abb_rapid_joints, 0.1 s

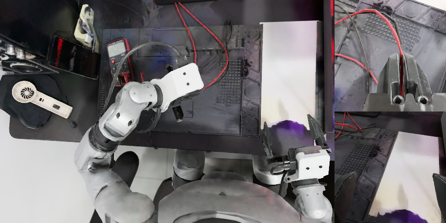R joints 53 -18 14 -46 7 2 2, 180 -139 115, 95 17 -25, 19 -98 2, 84. L joints -34 51 -22 -32 -33 71 -44, 256 52 119, 23 -66 -71, -93 -36 2, 5. Camera 151 4 708, 9 20 -98, 2 -98 -20
T_ROB_R: MoveAbsJ [53.5,-18.1,13.7,-45.7,6.8,1.6,2.2], vmax, fine, tool0;
T_ROB_R: g_MoveTo 84.0;
T_ROB_L: MoveAbsJ [-34.2,51.0,-21.8,-32.3,-32.9,71.0,-44.5], vmax, fine, tool0;
T_ROB_L: g_MoveTo 4.9;

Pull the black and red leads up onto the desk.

T_ROB_L: MoveAbsJ [-49.6,41.8,-36.9,-14.4,-26.9,60.8,-51.7], vmax, fine, tool0;
T_ROB_L: g_MoveTo 0.0;
